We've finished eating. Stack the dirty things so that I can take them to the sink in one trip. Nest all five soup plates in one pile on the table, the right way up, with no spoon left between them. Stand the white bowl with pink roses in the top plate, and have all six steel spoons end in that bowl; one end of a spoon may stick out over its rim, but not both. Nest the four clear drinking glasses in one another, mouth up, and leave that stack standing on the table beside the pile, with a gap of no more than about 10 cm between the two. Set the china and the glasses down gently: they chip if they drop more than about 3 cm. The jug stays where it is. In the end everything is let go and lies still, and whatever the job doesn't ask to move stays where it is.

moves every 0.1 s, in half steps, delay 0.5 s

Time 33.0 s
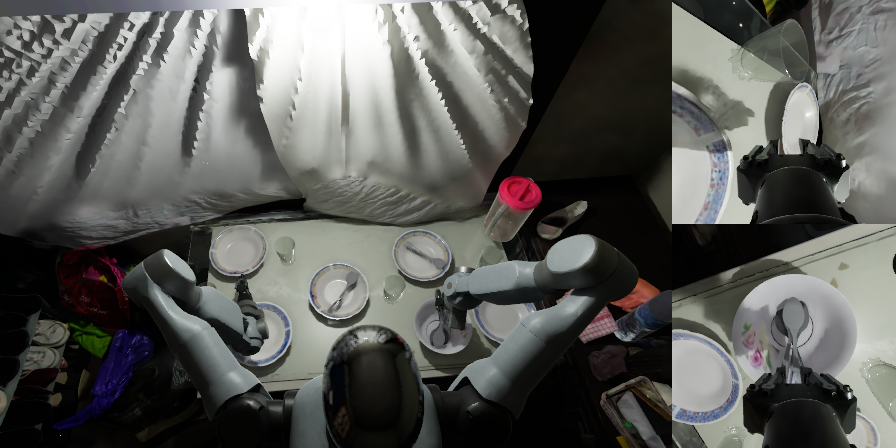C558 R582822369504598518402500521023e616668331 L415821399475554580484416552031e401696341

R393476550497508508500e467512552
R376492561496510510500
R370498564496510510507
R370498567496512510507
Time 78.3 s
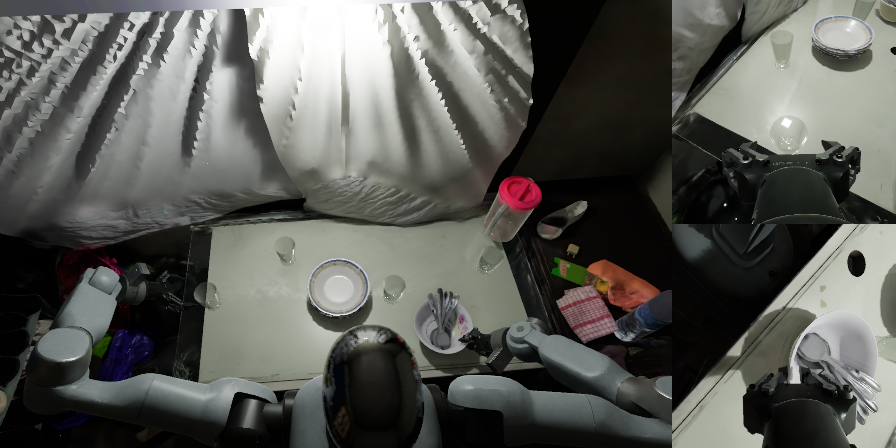C558 R593827346470591527432460561010e648694271 L382803380548582531553500415101e374687290

R474414519503498499498
R474430519e485466486
R483454515503496499498e490474496
R492480505
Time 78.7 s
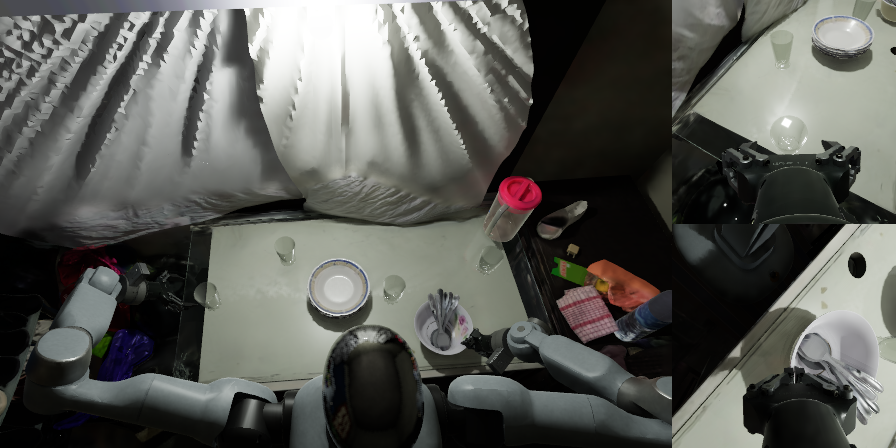C558 R593826345470592526432460562003e648693270 L382803380548582531553500415101e374687290

R495492504
R499496502
R499496502
R498496503
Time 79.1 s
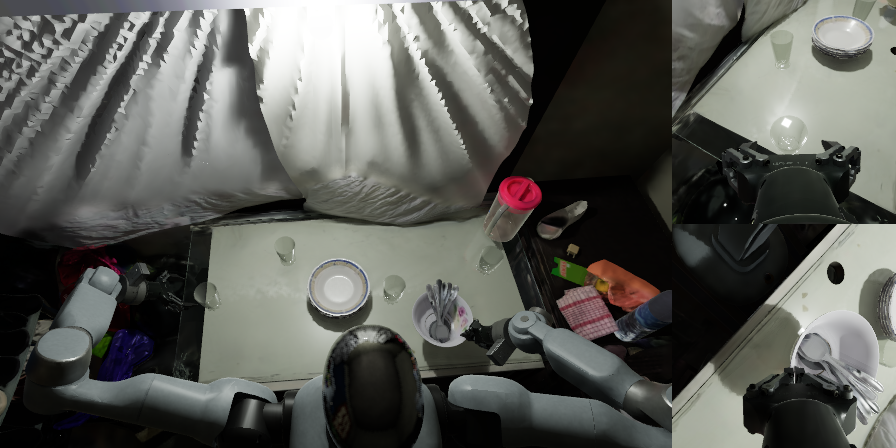C558 R590813347470592527432460561003e645687266 L382803380548582531553500415101e374687290

R498496503
hold
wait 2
R489486514
R480472528502498501498
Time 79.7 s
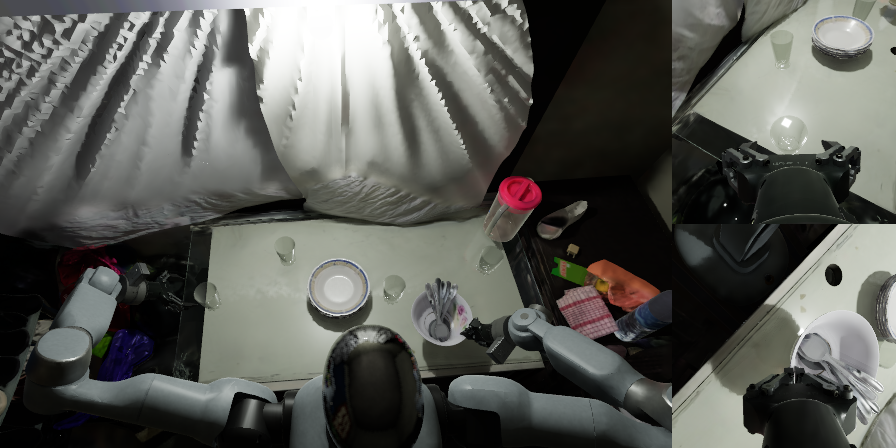C558 R589811347470592526431460560003e645685266 L382803380548582531553500415101e374687290

R457444558502492501498
R443426575502490501498
R429418594506490502498
R425424590504492500498
R407438588505490503498
R396448586504490505498
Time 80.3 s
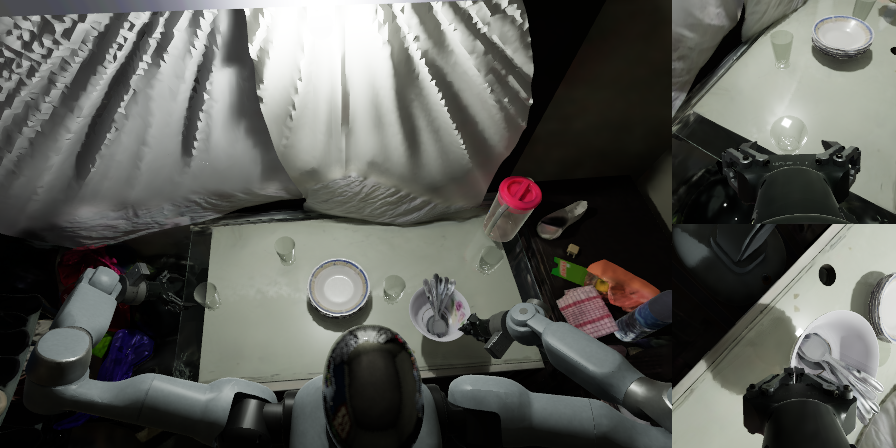C558 R586807350470592525430461560003e646689268 L382803380548582531553500415101e374687290

R380466578503492507498
R371478573503490507498
R369496557500488504498
R373502555501490503498
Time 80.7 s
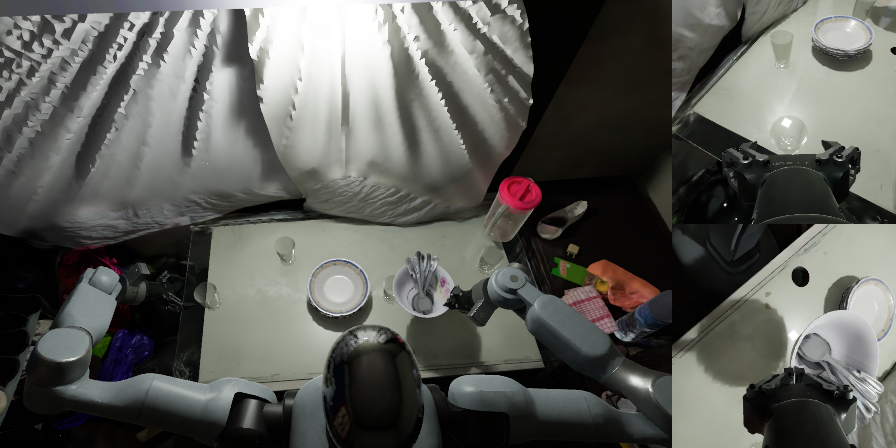C558 R573793366471593523426463556003e650715281 L382803380548582531553500415101e374687290

R381520539500490500498
R386536523500490500498e436508587
R394558499498490499498e447508561
R403572486499492497498
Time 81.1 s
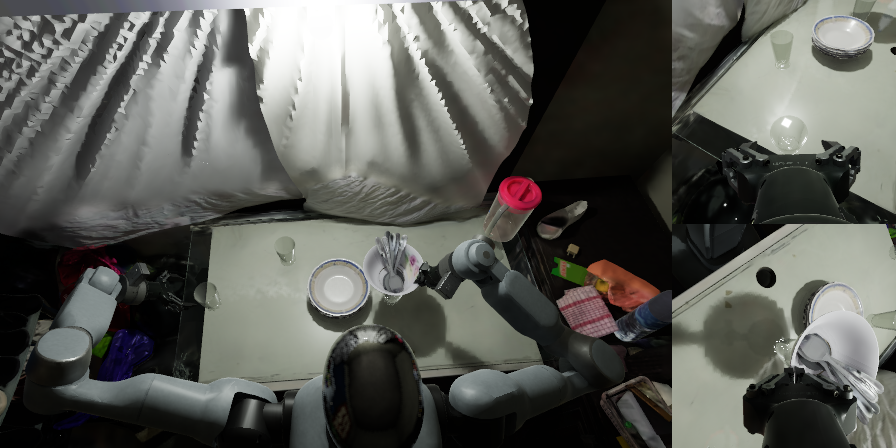C558 R550788380467592522424460551003e640748310 L382803380548582531553500415101e374687290

R425588476498492499498
R446594473497494501498e481518507
R477584483e500500500
R494564491
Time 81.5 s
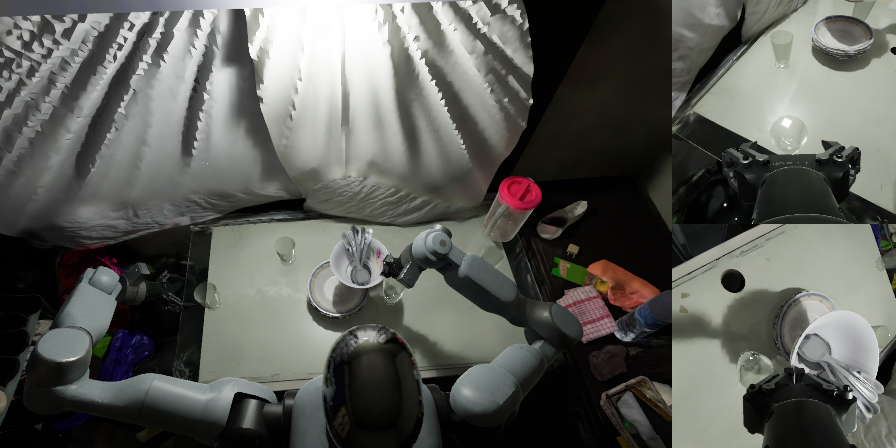C558 R527793387465591521421459546003e627752330 L382803380548582531553500415101e374687290

R502540501
R502528497
R501514498500498500522e507484504
R500508500500498500522e509476508
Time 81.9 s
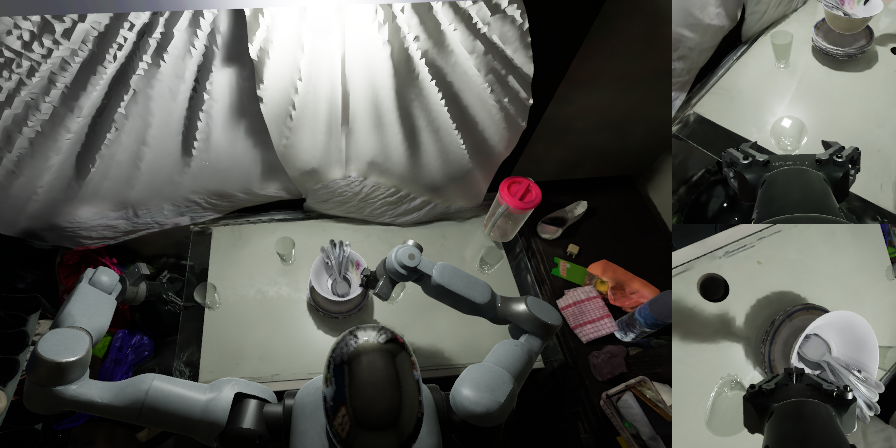C558 R513809384464591519419459542003e620756335 L382803380548582531553500415101e374687290

R506506502501500498517
R506508499499500497505
R504506498
R502506497
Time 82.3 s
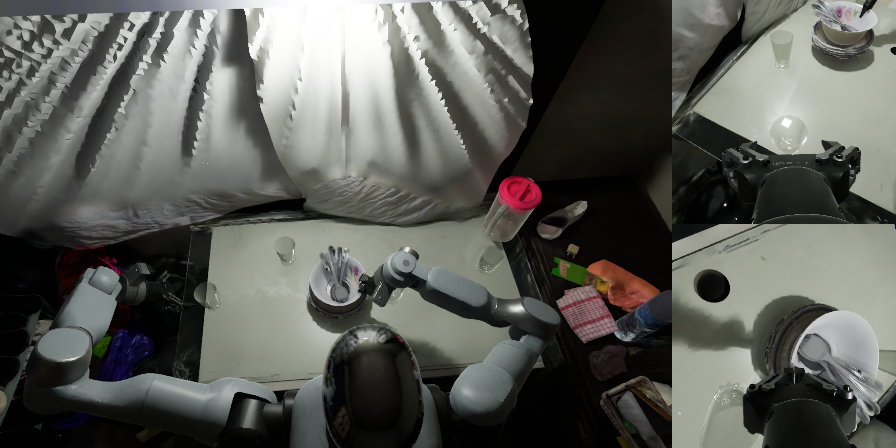C558 R512816384464591518419459542004e621757334 L382803380548582531553500415101e374687290

R500506496
R502504497
R501504498
hold
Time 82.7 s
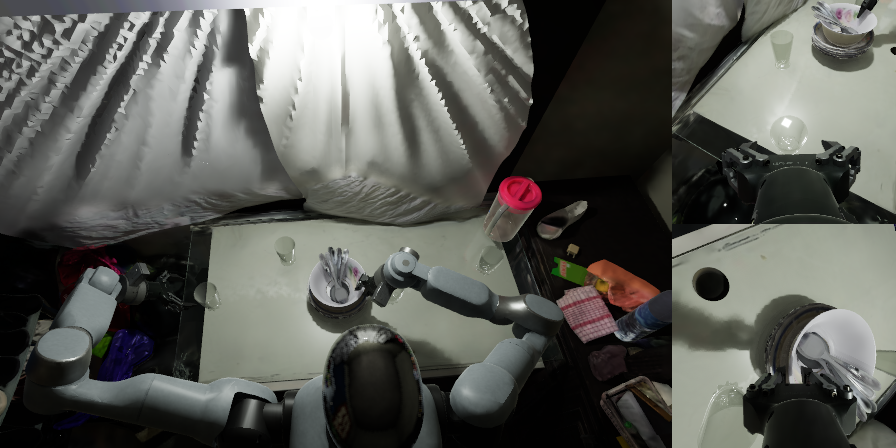C558 R512816384464591519419459542023e622754335 L382803380548582531553500415101e374687290

hold
hold
hold
R507482497 L508518505
R514466492 L516536508
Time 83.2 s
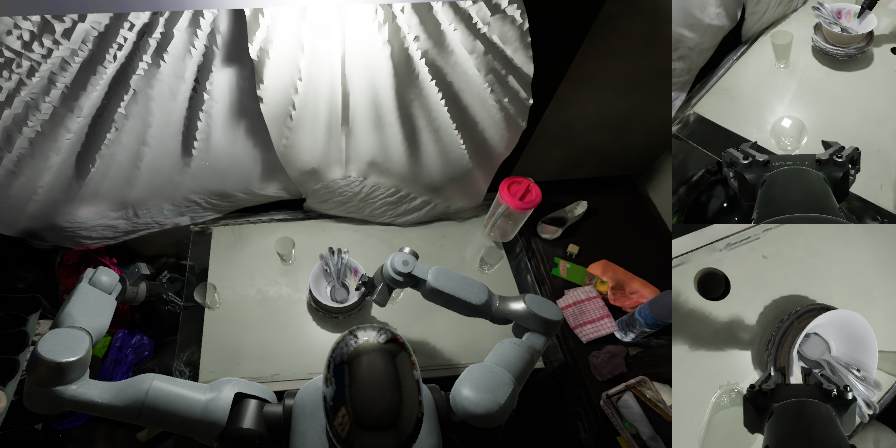C558 R513817384464591519418460542023e622754335 L382803380548582531553500415101e374687290

R523434493 L528558513
R530416490 L535570520
R522428495e528448497 L529552514
R515452498e523452501 L516528508
R510480499 L507510507500500500460
R503492502 L502506504500500500460
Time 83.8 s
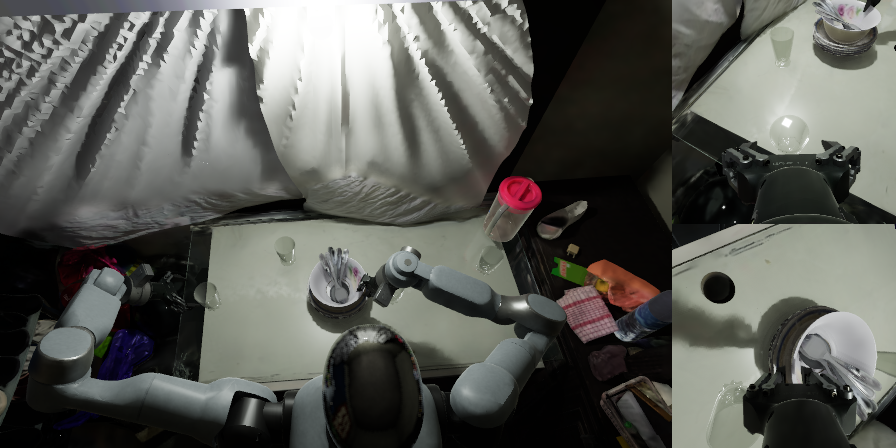C558 R515813382465592517418461542023e623752335 L384808381548582531553501415101e373689292

L501500503500500500469
Re506484502 L501500503500500500486
Re506484502 L501500503500500500486
L500500500500500500486
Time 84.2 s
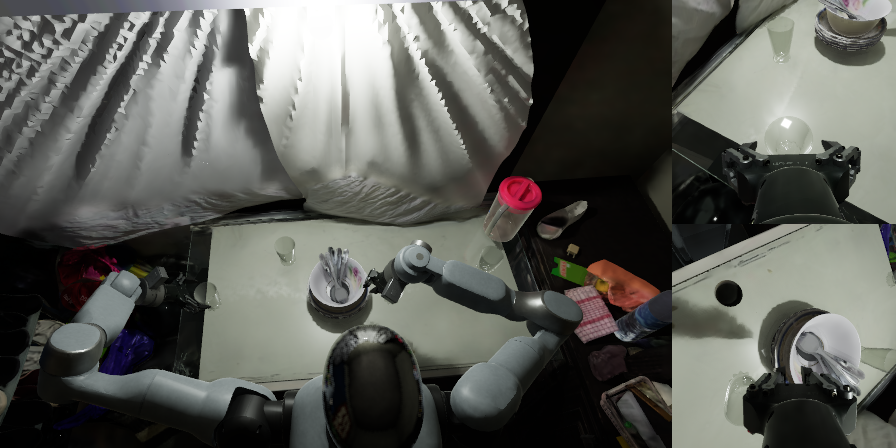C558 R519802380464592518418460542023e627744334 L389817384548582530553500415096e372695296

hold
hold
hold
hold
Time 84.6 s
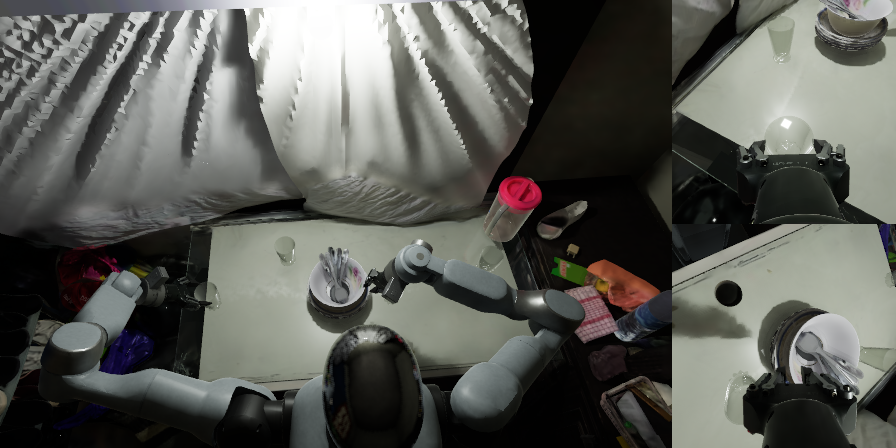C558 R519801380464592518418460542023e628742335 L389818384549582531553500415075e372695296

hold
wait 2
R518500505497512505500 L502480501
R539500510495522508500 L502462501
R583502522493542515500 L506420506
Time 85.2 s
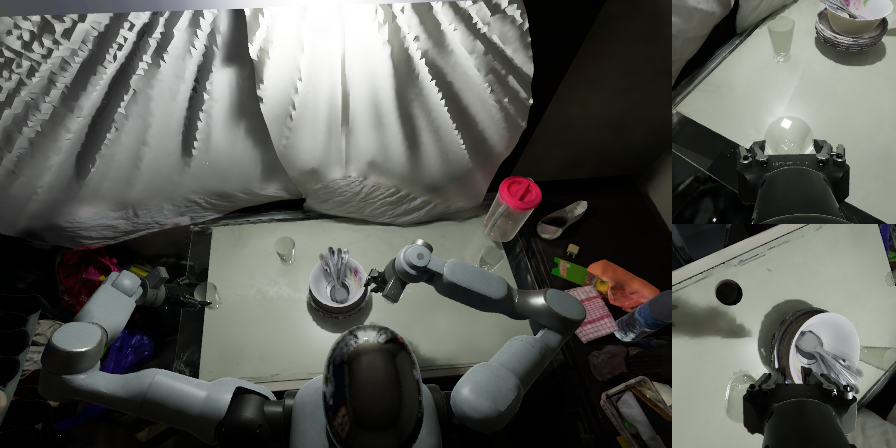C558 R519801381464592519418460542023e628742335 L389818384548582531553500415075e372695296

R609500529489560521500 L510392504
R633502532486568522511 L521376508502504501490
R632502534488568523511 L531378503
R637504534486568522521 L550394503500506500490e517452466
R637504534486568522515 L563412502501508498490e512466470
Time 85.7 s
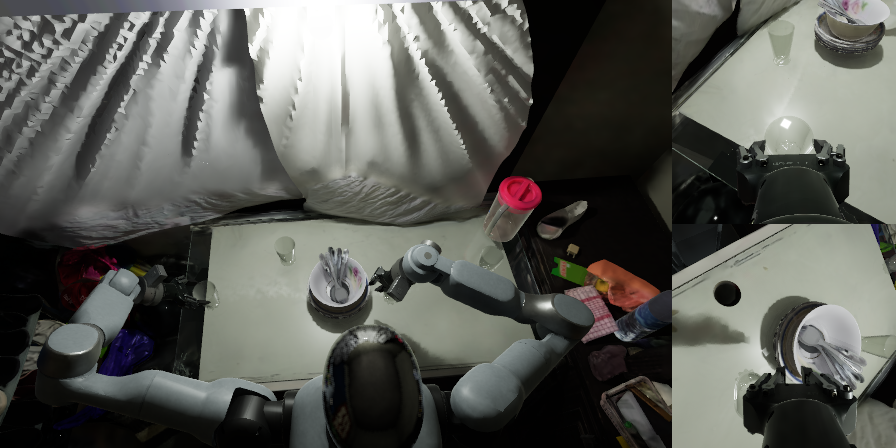C558 R524801382462590521426457552023e633740328 L389812383548582530554499416075e373692294

R639502535486570522527 L588436503501510498490
R640504534486570522521 L600450506502512501490
R640504536486568522530 L621474503501514498490
R641506535486568522521 L633488503501514498490
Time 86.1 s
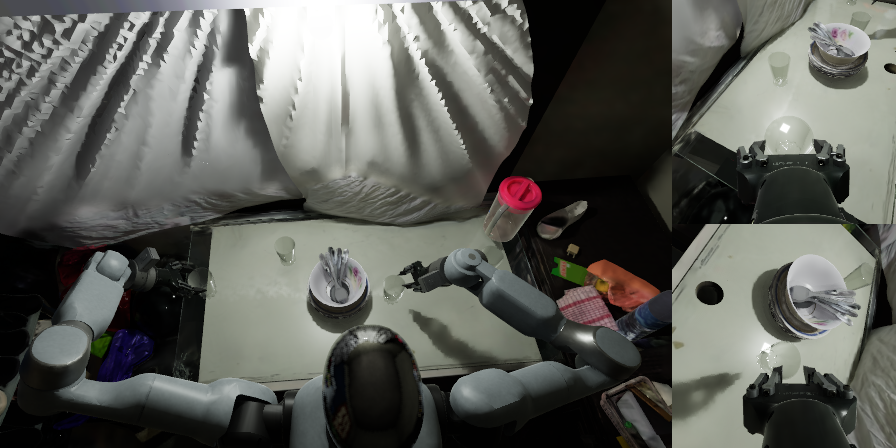C558 R549801389458585531468454583035e646734306 L394789384548583529552500415075e377679288

R641506535486568522524 L639498500500514500490e502502523
R640508534486568522515 L642498500500514500490e501506532
R640512534486568522515 L644496501499516497490
R639516531486568522509 L642498500498516499490
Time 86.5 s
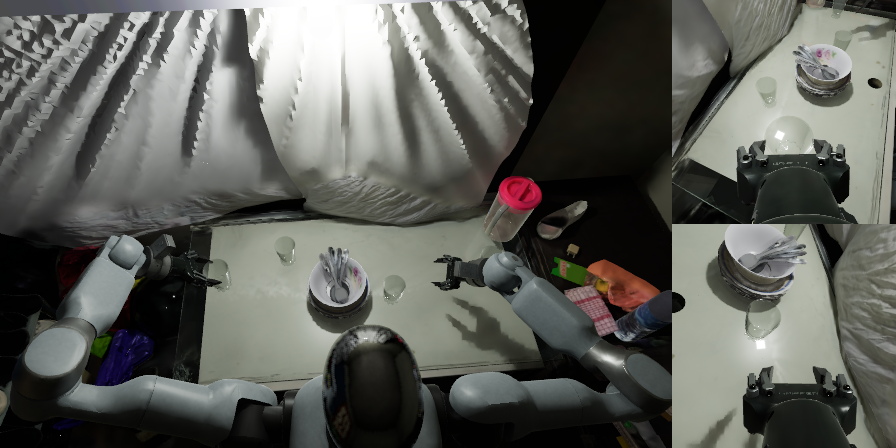C558 R575800396461582542520463590066e651725289 L411777385550582526547500411075e380673286

R628516529487564520506 L638500502500514500490
R617516524488556519500 L638500499500514500490e527496566
R581510518491538514500 L638500499500516500490e531498571
R551506513496524507500 L638498502501516498490
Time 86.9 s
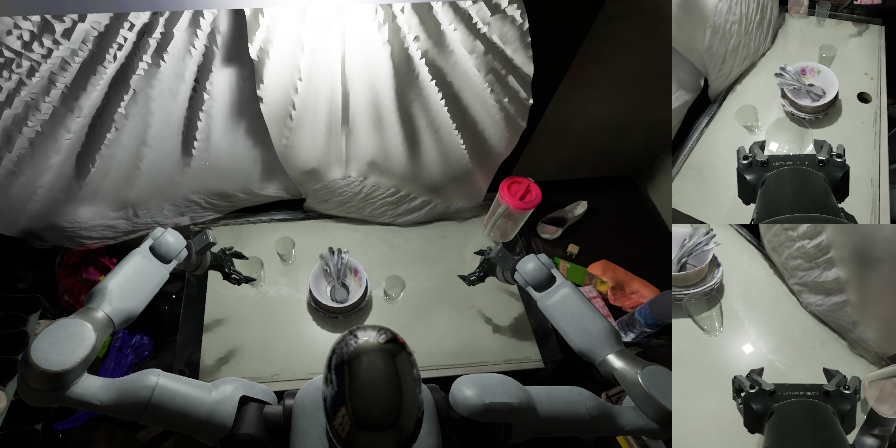C558 R602801403470580551567480571094e652718282 L438776386552582522539500408075e382671291

R518502509498510503500 L638498502500514500490
R505502503 L635500503500514500490
L623498504500514500490e556500573
L606498505500510500490e549508561
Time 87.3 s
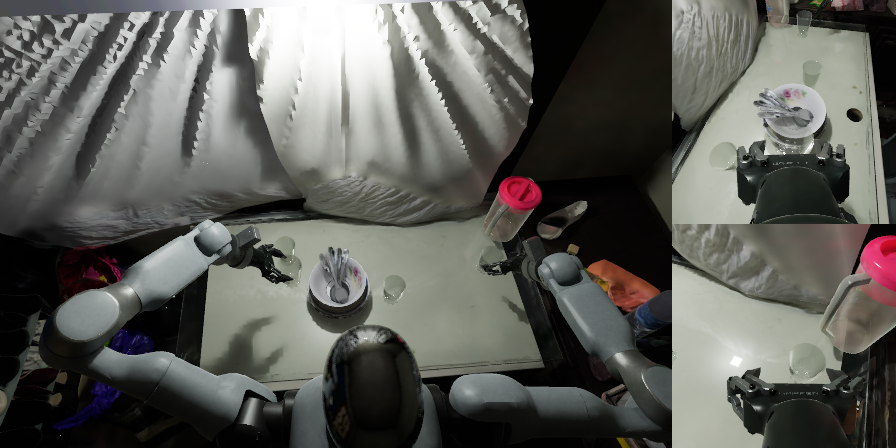C558 R626804408481582555593497537101e652717281 L466776387554582517530500405075e388668305

L574496506501506498490
L547496504
L520498506
L510496504
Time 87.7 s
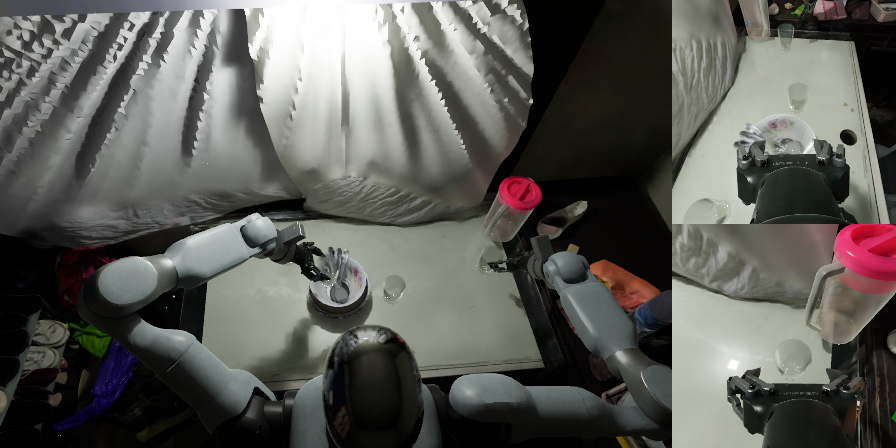C558 R630804409483582554595500530101e652718282 L491776387555582512521500402075e399665319

L502498504
L502498504
L503498502
L503496502
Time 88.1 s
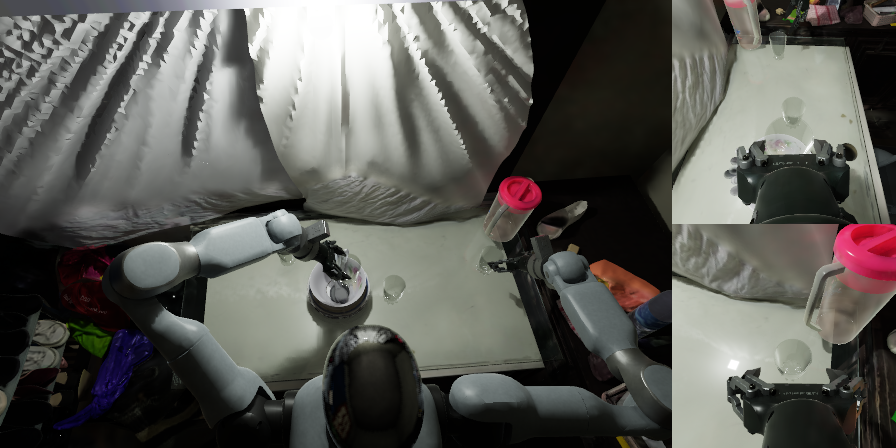C558 R630804409483582554595500530101e652718282 L507776387556582509516500401075e406666329

L503498502
hold
hold
hold
hold
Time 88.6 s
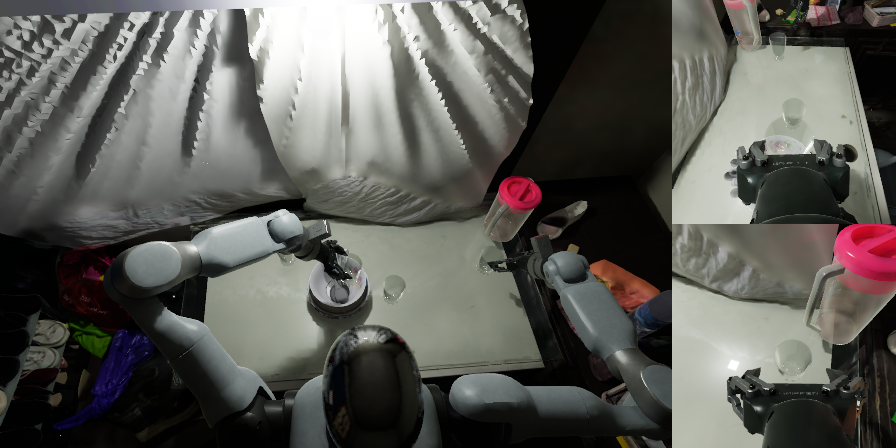C558 R630804410483582554595500530101e652718282 L507776388556582509516500401075e407666329

L523498501500504500490
L547498501
L591498503500508500490
L620502505500512500490
L632518505500512500490
L623534511502510501490
L587564508502508501490e559562563
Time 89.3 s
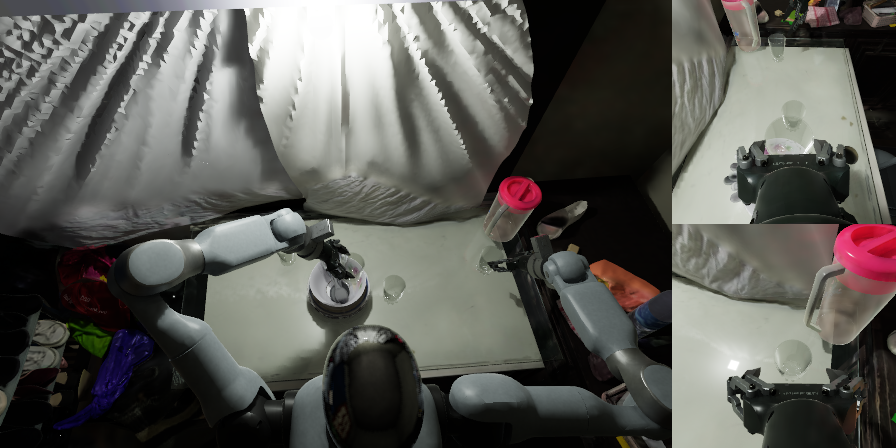C558 R630804410483582554595500530101e652718282 L509776388556582509516500401075e408666330

L557584507501506498490e530580557
L519600503
L507596500
L496580502
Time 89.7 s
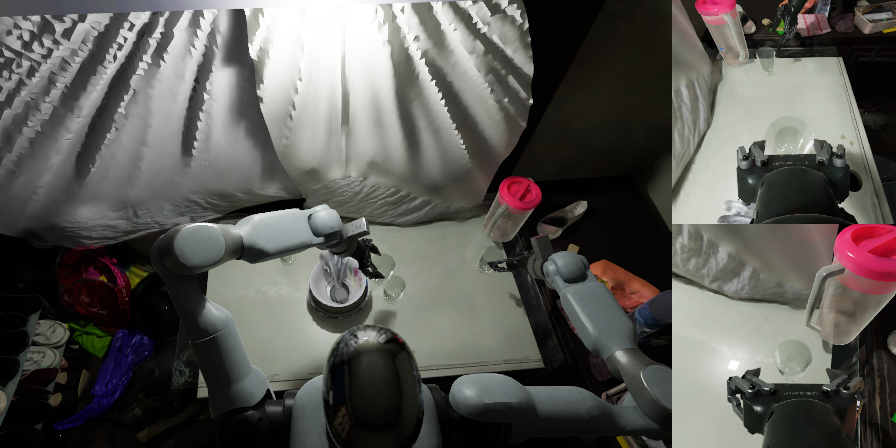C558 R630804410483582554595500530101e652718282 L535779388557582504507500400075e426669343

L497566501e492564521
L499540502e483554515
L499524502
L502508504500500500522
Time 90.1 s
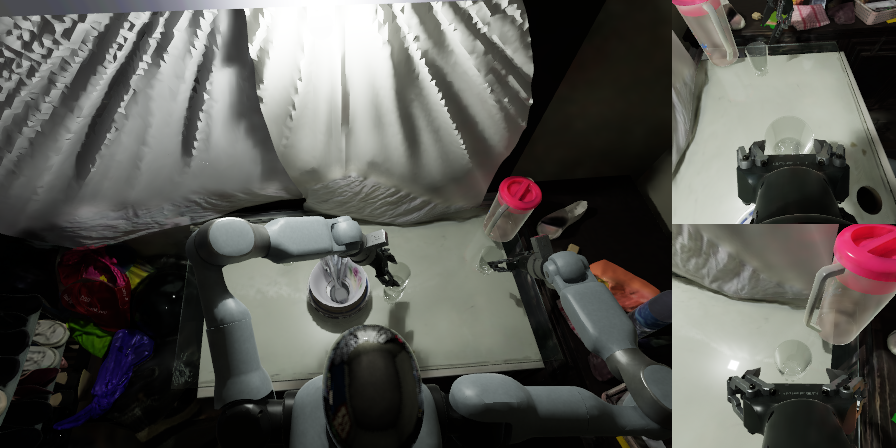C558 R630804410483582554595500530101e652718282 L545796389557582502504500400075e434682353

L501504503500500500522
L500502500500500500517e490514501
L497504498500500500505e487514501
L497504498
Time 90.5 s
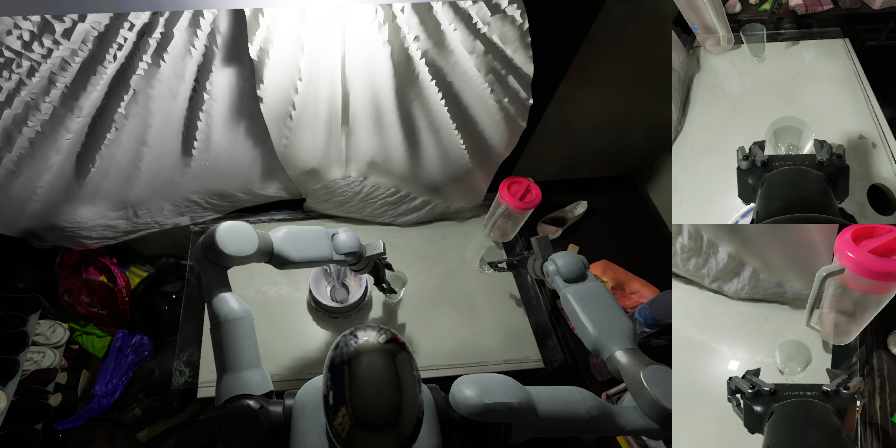C558 R630804410483582554595500530101e652718282 L545808389557582502504500400075e434692357

L497502498
hold
hold
hold
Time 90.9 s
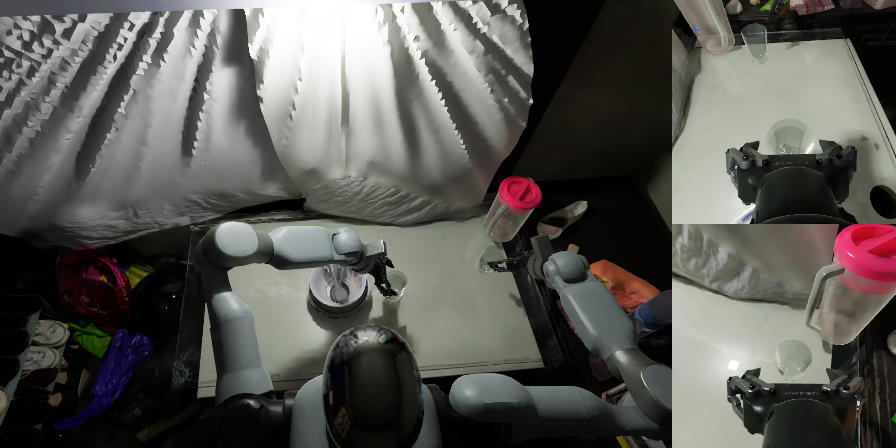C558 R630804410483582554595500530101e652718282 L546808389557582502504500400095e434694358

hold
R498518511 L491486499
R495534523 L482474498
R491560532 L472450499
R492574540 L466434498
R494560529 L474446500
R498536515 L485466498
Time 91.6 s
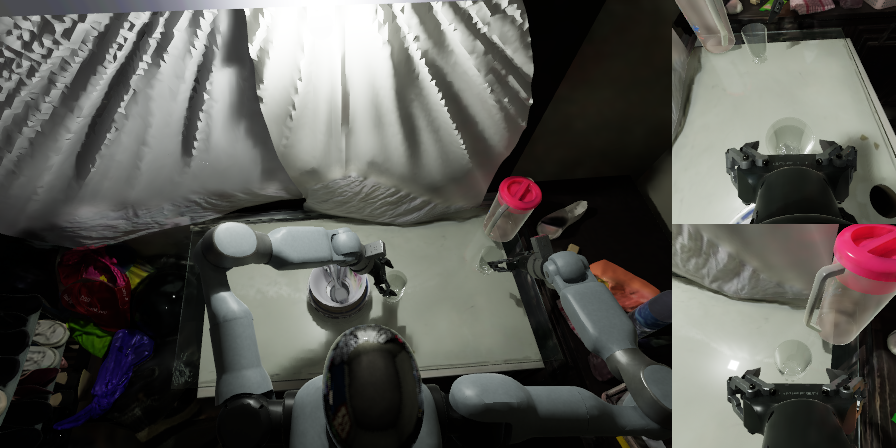C558 R630804410483582555595500531101e652719283 L545808389557582502504500400095e432694357

R503516507500502500460 L492488495
R502510501500502500460 L497494498
R501506498498500499469
R500506496498500499487
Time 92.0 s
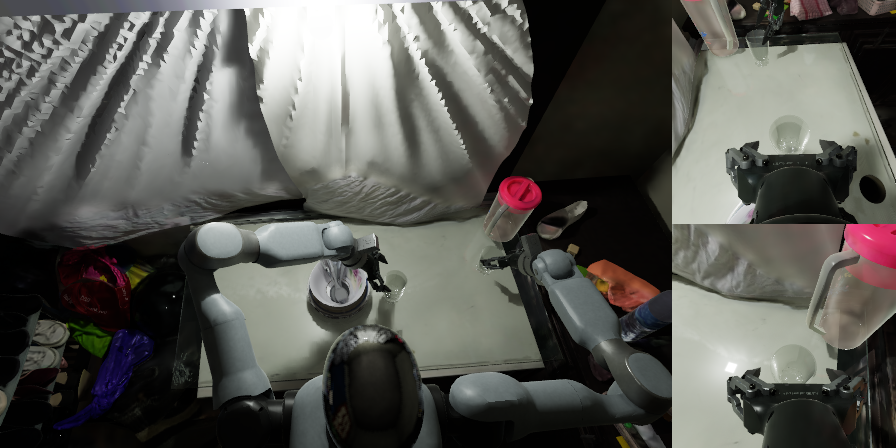C558 R628815417482582555595500531101e651726289 L539798389557582503504500400095e427688354

R500506496498500499487
R500506496500500500487
R500506496
R500506496
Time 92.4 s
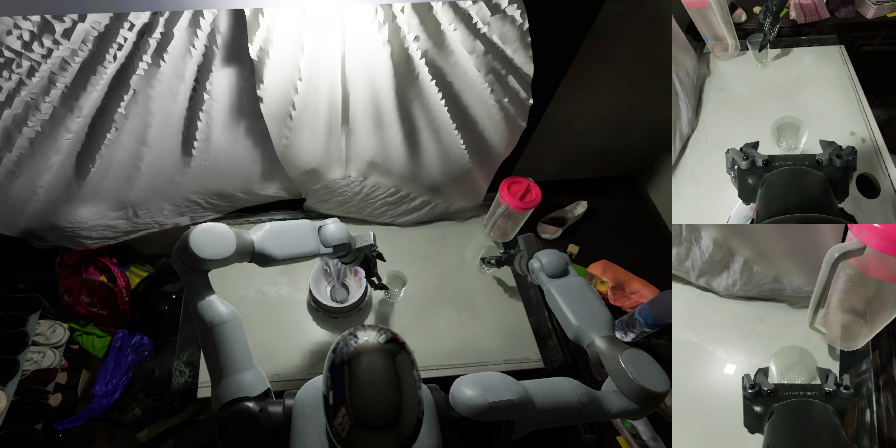C558 R628818419483582555595500530074e650728292 L538796389557582502504500400095e425686352

R500504496
R500504496
R500504496
R502504497
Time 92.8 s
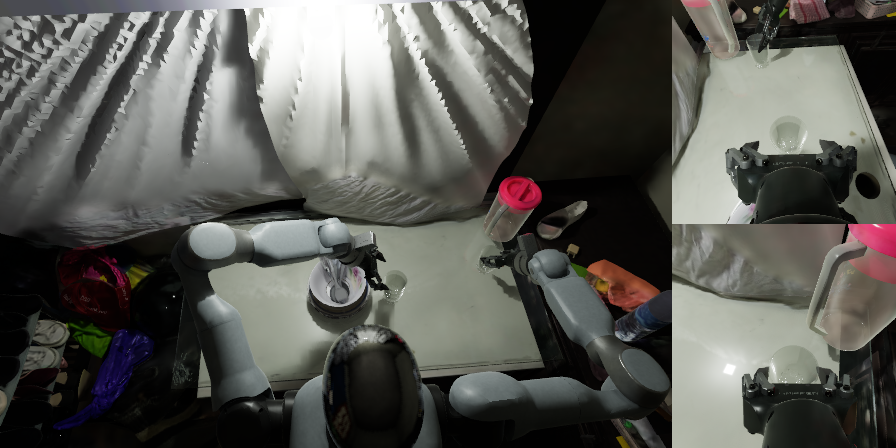C558 R628818420483581556595499530074e650729292 L538795389557582502504500400095e425686352

R501504498
R501504498
R501504498
R501504498
R501504498
R501504498
R501504498
R501486498 L481496507500498500500
R501468498 L463494514500494500500
R486428508500494500490 L423488532500488500500
R468388525504486500490 L396484538500484500500
R446362544509476501490 L380484547502480501500
R436364542507470500490 L382488541500480500500
R419362539504464500490e492416547 L378494544500480500500
R405346542507458500490e487412554 L374496546500482500500
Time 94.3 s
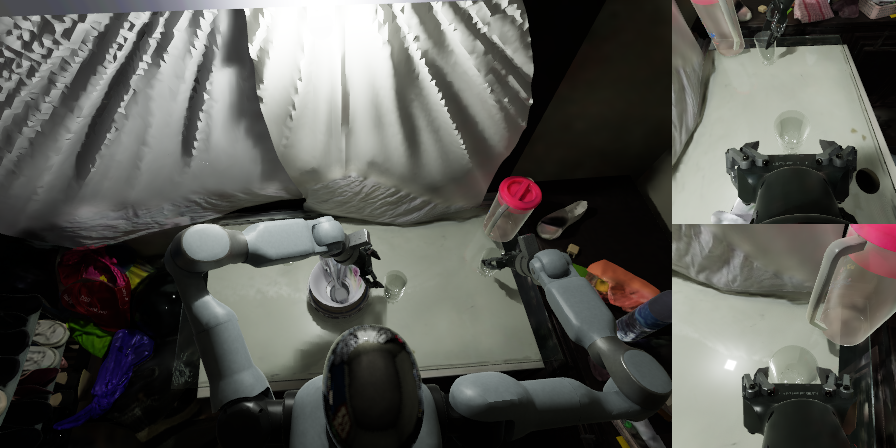C558 R628817416483584552595500531074e651727292 L532794391557582504507500400095e420685349

R395352531508454498490e486426548 L376498547502482501505
R393376520508458498490e485444543 L375500551502480501505
R387426500507464500490 L379508549500480500500
R380462481506464502490 L377514553501478498500
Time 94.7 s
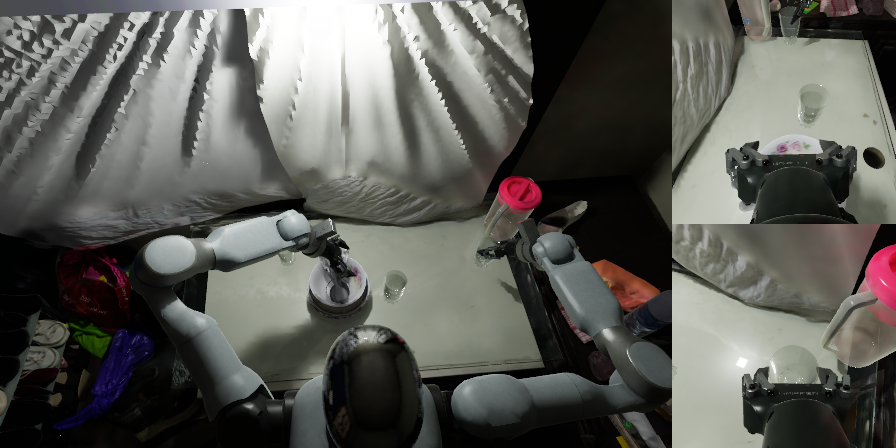C558 R621803419477583550591501541074e651720294 L510791399556582511519500402095e407684341

R382474473503466502490 L377526548502480501500
R395476476504470500490 L379534546502480501500
R424478485506480502490 L392542540500482500500e475538487
R448478493506486502490 L400548539500482500500e481540493
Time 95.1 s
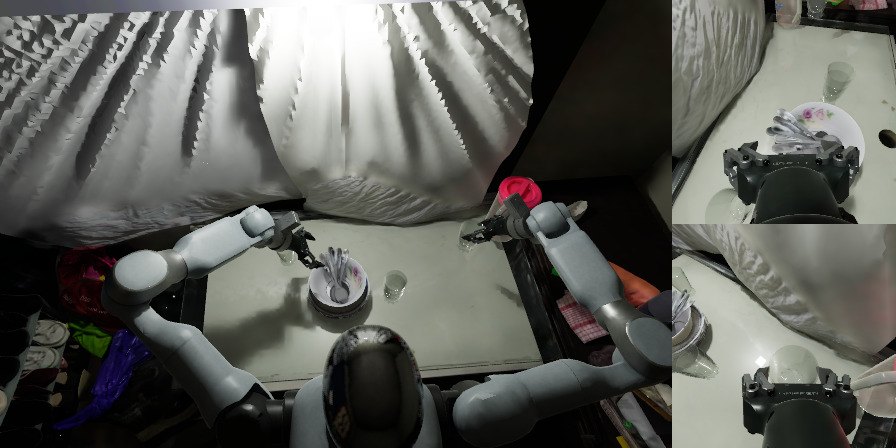C558 R601781422463583542576501564074e648708303 L485791407554582518532500405099e395685331

R475480503506494502490 L432534528500488500500
R484480507504496500490 L457520520500492500500
R492480509e496482502 L481508512
R492480509e497482501 L493504503
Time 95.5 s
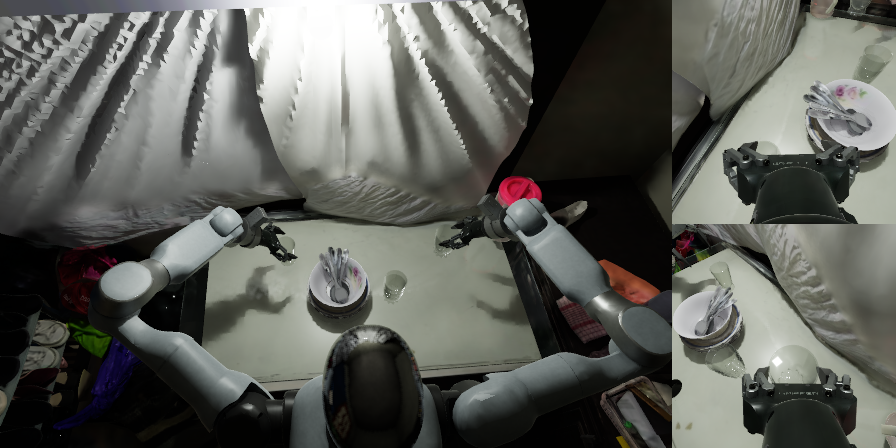C558 R578779415455583532559501580074e646705308 L457797418551582527546500411100e388690325

R495480511
R494480510505500503490
R496486507
R498492503
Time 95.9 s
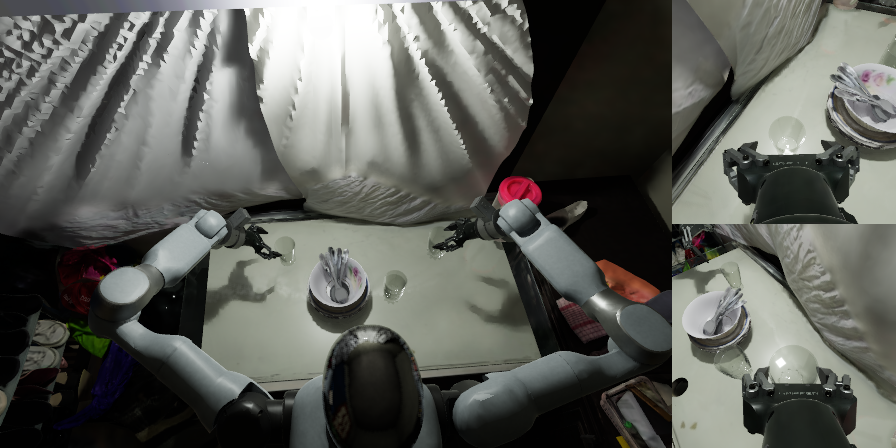C558 R574779414453583531556501583074e646704309 L445803423549582530553500415100e386695325

R499494502
hold
hold
hold
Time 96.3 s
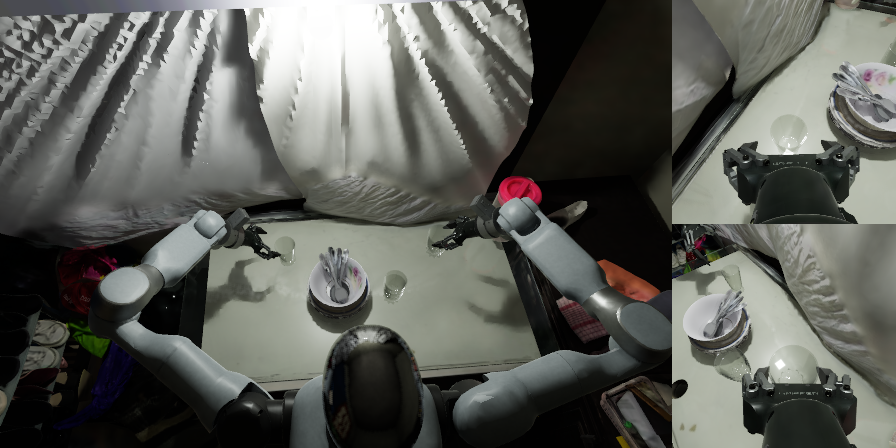C558 R573777415453582532556500583074e646703310 L445803423548582530553500416100e386695325

R482500487500494500490
R463500472500486500490
R427502440500474500490
R402502419500466500490
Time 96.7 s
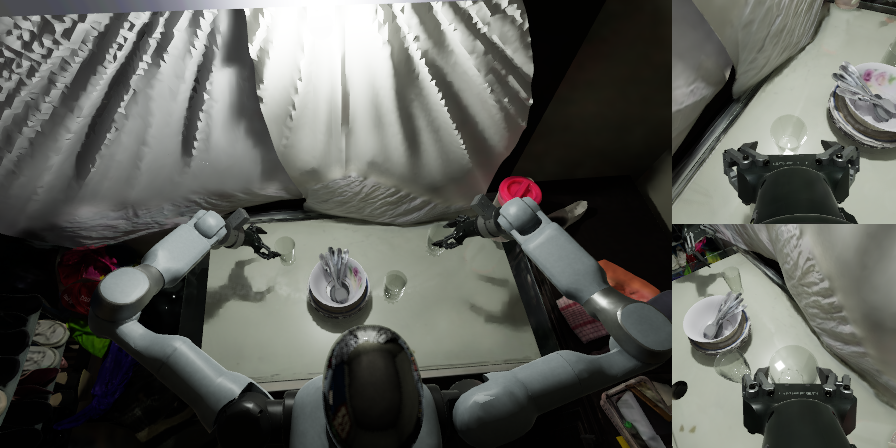C558 R573777415453582532556500583074e646702309 L445803423548582530553500415100e386695325

R384502406500462500490
R386502407501462498490
R411522427500470500490
R439546450500478500490
R474578474498490499490
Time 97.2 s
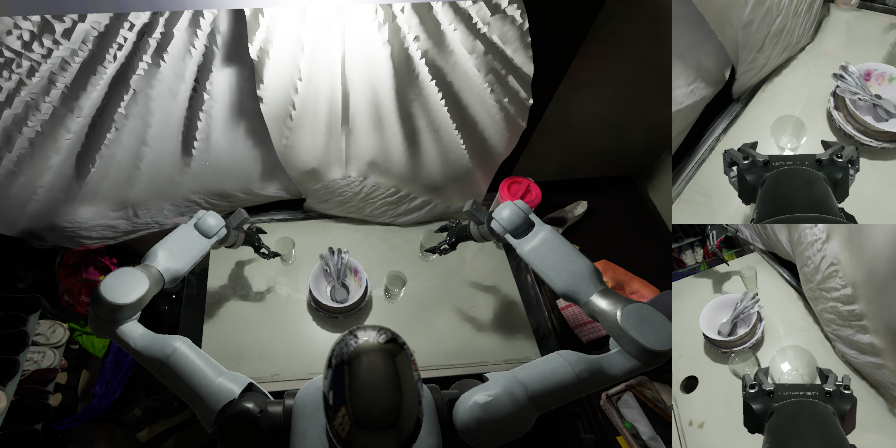C558 R564777407449582527546500589074e645702310 L445803423549582530553500415100e386695325

R491596487e491512525
R503588492
R504570493
R502544497
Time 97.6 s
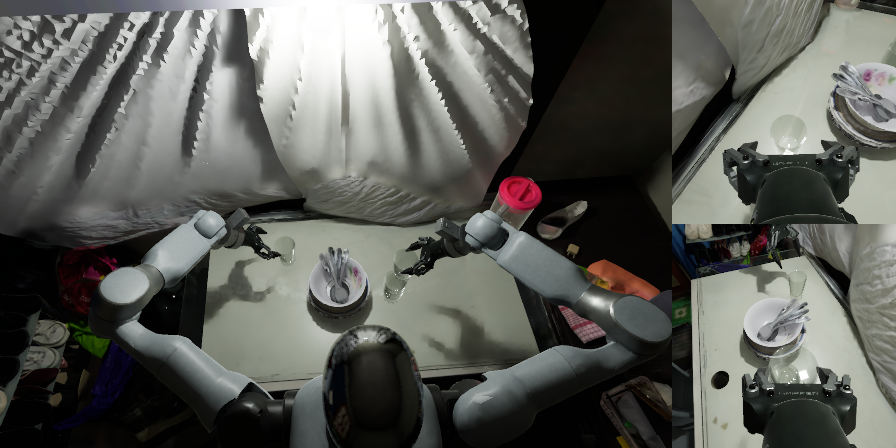C558 R545778392444581516525499597074e644700313 L445803423549582530553500415100e386695325

R502530497
R501516498498500499523
R501510498498500499523
R501508498500500500518
